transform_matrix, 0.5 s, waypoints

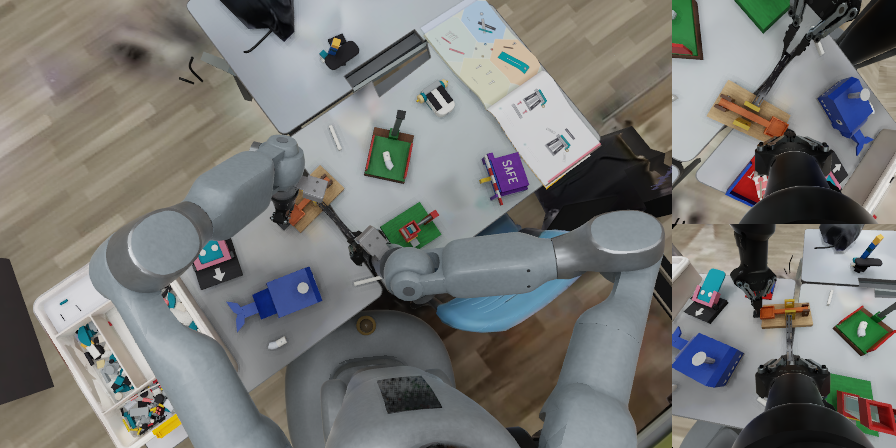R 386 32 43, 38 29 -88, 61 -79 0, 15. L 436 192 35, -25 9 -97, -91 33 26, 0. Camera 257 85 1165, 14 -2 -99, -10 -100 0
right matrix: 0.696 0.609 0.380 0.386 0.537 -0.793 0.288 0.032 0.477 0.004 -0.879 0.043; gripper: 0.015
left matrix: -0.346 -0.906 -0.245 0.436 -0.938 0.334 0.090 0.192 0.000 0.261 -0.965 0.035; gripper: 0.000

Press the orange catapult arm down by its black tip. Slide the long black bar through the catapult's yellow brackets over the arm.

right matrix: 0.679 0.620 0.392 0.426 0.541 -0.784 0.303 0.060 0.496 0.007 -0.868 0.048; gripper: 0.000
left matrix: -0.341 -0.908 -0.244 0.436 -0.940 0.329 0.089 0.192 0.000 0.260 -0.966 0.035
